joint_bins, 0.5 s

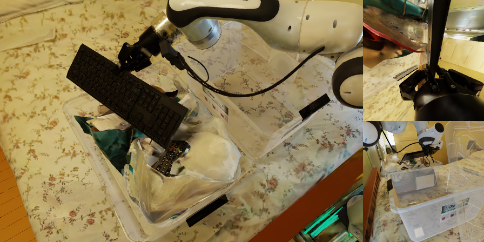R joints 15 48 17 -63 50 130 -10, 717 508 330, 7 85 -53, -18 53 83, 26. Camera 116 637 908, 49 -28 -82, -51 -86 -1

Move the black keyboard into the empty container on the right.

129 126 120 144 112 112 141 1
